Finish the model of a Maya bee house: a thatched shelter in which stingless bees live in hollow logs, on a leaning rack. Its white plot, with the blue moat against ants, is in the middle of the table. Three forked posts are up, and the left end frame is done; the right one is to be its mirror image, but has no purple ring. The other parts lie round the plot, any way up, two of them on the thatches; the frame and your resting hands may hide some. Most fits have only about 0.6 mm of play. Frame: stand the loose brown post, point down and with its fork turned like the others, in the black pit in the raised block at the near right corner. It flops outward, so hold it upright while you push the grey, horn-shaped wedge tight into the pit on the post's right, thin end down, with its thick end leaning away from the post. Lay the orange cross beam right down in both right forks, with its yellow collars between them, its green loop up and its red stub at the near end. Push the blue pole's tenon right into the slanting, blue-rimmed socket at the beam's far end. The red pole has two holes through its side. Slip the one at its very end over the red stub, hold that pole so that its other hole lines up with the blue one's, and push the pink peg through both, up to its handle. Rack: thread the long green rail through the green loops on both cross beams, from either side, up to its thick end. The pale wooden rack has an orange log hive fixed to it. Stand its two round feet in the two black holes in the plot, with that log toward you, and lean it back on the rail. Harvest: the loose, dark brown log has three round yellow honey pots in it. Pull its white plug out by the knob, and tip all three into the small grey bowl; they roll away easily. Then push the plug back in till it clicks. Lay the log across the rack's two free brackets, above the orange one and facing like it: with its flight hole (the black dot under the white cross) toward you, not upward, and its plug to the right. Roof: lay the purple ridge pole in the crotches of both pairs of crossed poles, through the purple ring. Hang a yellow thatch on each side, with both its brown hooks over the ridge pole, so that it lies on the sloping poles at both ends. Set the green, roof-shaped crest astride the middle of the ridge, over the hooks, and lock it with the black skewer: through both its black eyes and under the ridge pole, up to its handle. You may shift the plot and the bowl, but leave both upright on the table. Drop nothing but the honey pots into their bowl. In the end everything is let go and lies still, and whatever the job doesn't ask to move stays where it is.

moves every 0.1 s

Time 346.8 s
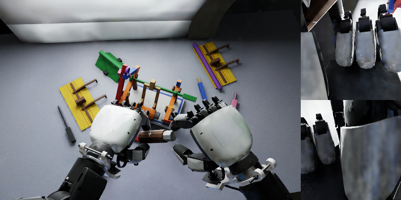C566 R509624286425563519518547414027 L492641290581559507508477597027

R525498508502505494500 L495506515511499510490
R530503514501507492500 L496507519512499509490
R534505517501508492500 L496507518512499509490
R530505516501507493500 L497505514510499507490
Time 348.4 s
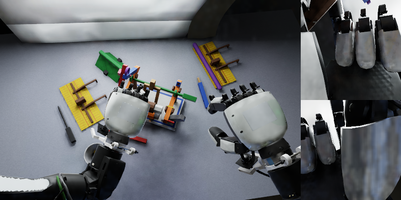C566 R529626296440574532512548413027 L483651318541573554527433570027

L502510511504500503490
L502508509503500502490
L503506507
L503505506
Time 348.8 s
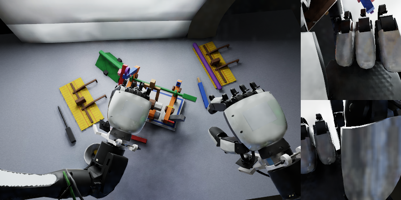C566 R529626296440574532513548413027 L483654321539573557529432568027

L504504505
L504504505
L505505505
L504503504
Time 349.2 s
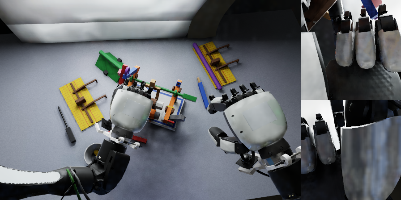C566 R529626296440574532513548413027 L484656323538573556529432568027

L502501502
hold
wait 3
L500498502500502498490
L500498503500503498490
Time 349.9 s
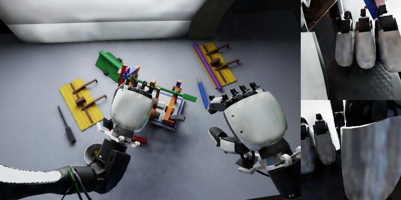C566 R529626296440574532513548413027 L485656323541572555529432568027

L498498503500503499490
L498499503500502498490
L499504503499501500490
L500509502
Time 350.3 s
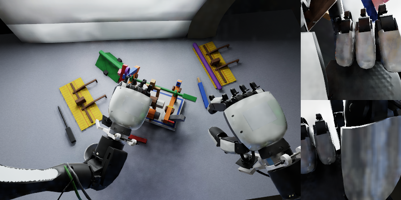C566 R529626296440574532513548413027 L485656324544572554529432567027

L500509501
L502508500
L502508501
L501507502
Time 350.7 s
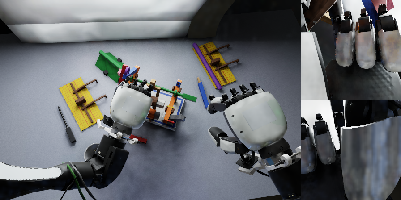C566 R529626296440574532513548413027 L485659325544572554529432567027

L501507502
L501507502
L501507502
L501505500
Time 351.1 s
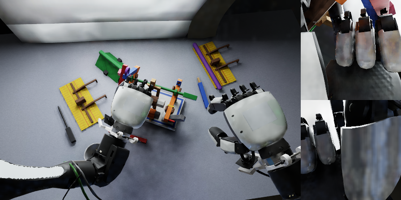C566 R529626296440574532513548413027 L486660326544572554529431567027

L501503499
L501502499
L500502499
L500503499
L500503499
L500502499
L500502499
L501502499
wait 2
L500501500499501500515
L500501500499501500515
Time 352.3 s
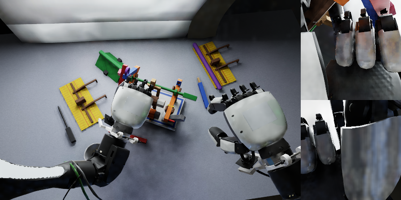C566 R529626296440574532513548413027 L486660327544571554529431567027

L500501500500500500511
L500501499500500500507
L500501499500500500506
L500501499500500500505
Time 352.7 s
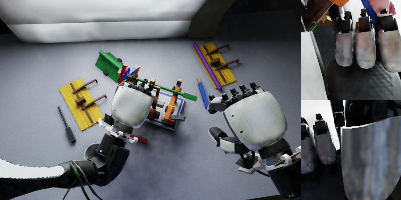C566 R529626296440574532513548413027 L486660327544571555529431566030

L500501499499500500505
R499509508498504503500 L498492497500500500505
R498518517497508507500 L496483496500500500505
R495525524496511510500 L494478495501499499505
R492528526495511511500 L492475497503499499500
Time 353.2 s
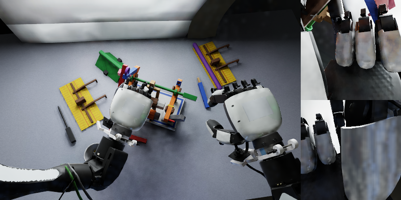C566 R530632303439570537497545411027 L485658323544573552530434569031

R491522519496507509500 L493478500504499499500
R492522519496507508500 L492476498506499499500
R494525522496510509500 L492472495508499498500
R496522520497509507500 L493475496508499498500
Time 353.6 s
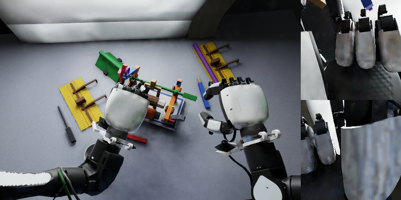C566 R529641311436565541481538410027 L484651321545570556529430565031

R493520516497506506500 L486472501509496497540
R493519516497507506500 L480466504511494496540
R496516514498506505500 L480467505511494496540
R496512511499504504500 L474476510508495496540
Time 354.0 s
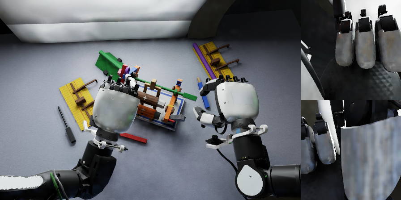C566 R527647317435562544471534410027 L478642321545562564522422559068

R497510509499503503500 L467484514506495496530
R498508507498503502500 L466487515506495498520
R498504504 L469500516504498500512
R498501502 L476511514501501500508
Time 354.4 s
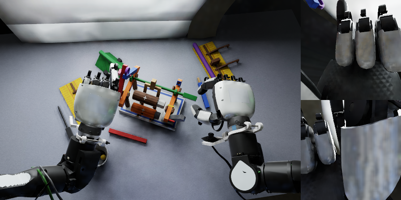C566 R527650319435561545468531411027 L467643325546559566517421558088

L479514512500502501506
L487507509501501500505
L492505508502502501500
L495505507502503501500
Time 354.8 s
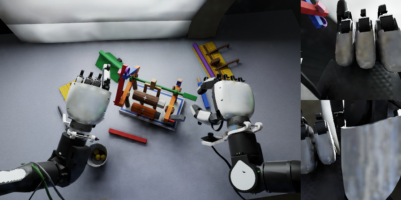C566 R527650319435561545468531411027 L463648328548561564520422560090

L494505507502502501500
L495503506502501501500
L496501505503501501500
L497501505503502501500
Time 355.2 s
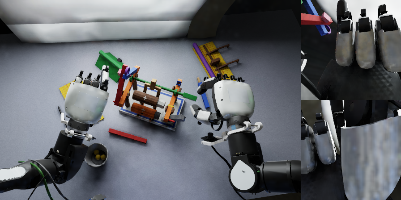C566 R527650319435561545467531411027 L461652329548562562522423559090

L497501505502502500500
L496500505
L497499505502501501500
L499496503
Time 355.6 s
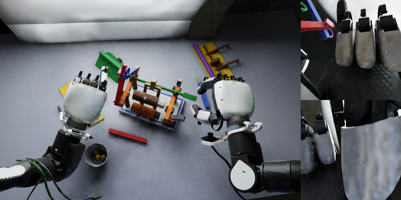C566 R527650319435561545467531411027 L460654330549563561524423560090

L500494502
L500493502503500499500
L499493502503500499500
L500494502
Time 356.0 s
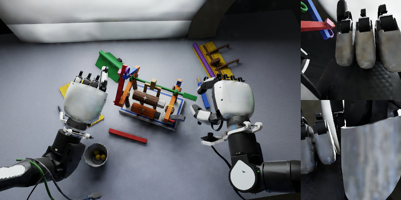C566 R527650319435561545467531411027 L460654330549562561524423559090

L500495502
L500496502
L500498501
hold
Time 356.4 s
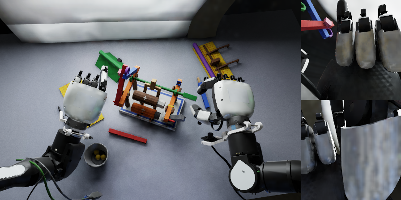C566 R527650319435561545467531411027 L460654330549562562524422558090

hold
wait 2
R497504503501501499500
R494507505501502498500
R493506504
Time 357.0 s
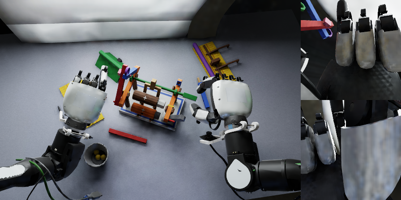C566 R526651320437562547467533412027 L460654331549561562524422558090

R492505503
R494505503500500499500
R495505504
R494504503
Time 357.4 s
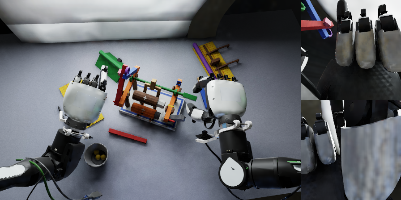C566 R524653321438563547467533412027 L460654331549561562524422558090

R494504503500501499500
R495505503
R494504503
R496502502
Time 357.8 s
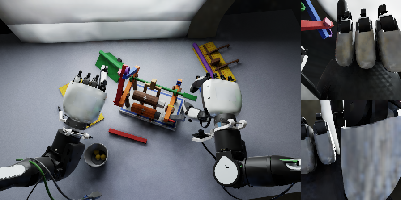C566 R522655322439563548466533412027 L460654331549561562524422558090

R498501501
R499500500500500500470
R500500500500500500470
R500500500500500500484
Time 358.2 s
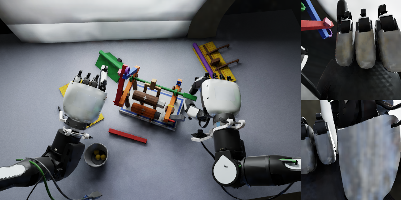C566 R522655323439563548466534412012 L460654331549561562524422558090

R500500500500500500493
R500500500500500500494
R500500500500500500494
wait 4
R502501500500499501494
R504503500501497502494
R504503501502497503494
